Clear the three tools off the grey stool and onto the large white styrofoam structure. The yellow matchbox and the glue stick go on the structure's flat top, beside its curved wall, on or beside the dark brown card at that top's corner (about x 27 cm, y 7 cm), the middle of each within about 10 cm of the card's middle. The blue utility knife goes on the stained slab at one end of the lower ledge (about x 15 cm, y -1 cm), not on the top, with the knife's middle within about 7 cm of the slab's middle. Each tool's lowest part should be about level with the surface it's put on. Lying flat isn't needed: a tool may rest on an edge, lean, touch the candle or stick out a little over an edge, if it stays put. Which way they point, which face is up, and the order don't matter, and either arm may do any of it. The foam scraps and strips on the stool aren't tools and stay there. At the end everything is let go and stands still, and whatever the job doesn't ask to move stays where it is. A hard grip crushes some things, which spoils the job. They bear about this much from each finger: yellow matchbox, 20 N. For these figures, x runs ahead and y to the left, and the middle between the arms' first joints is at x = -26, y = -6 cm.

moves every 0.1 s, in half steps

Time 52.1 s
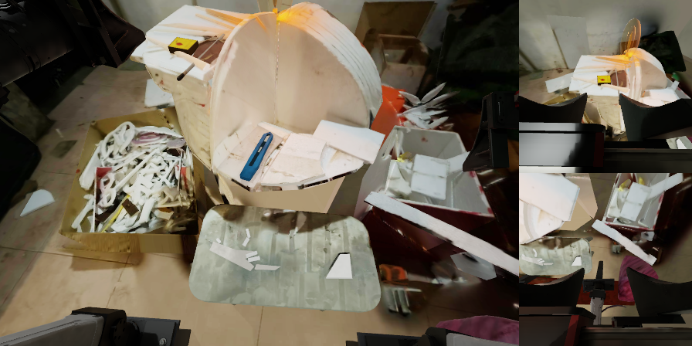C557 R594581303505588548600498493087 L447544348540505591591499459065

hold
hold
hold
hold
hold
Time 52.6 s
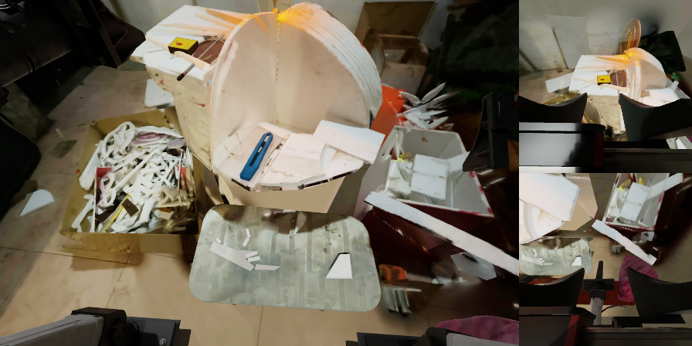C557 R594581303505588548600498493087 L447544348540505591591499459065

hold
hold
hold
hold
hold
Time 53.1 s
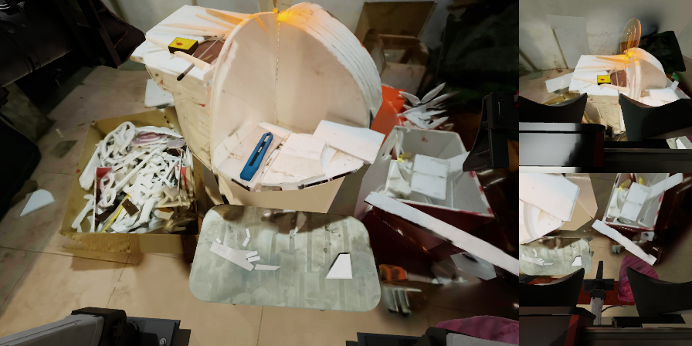C557 R594581303505588548600498493087 L447544348540506591591499459065

done
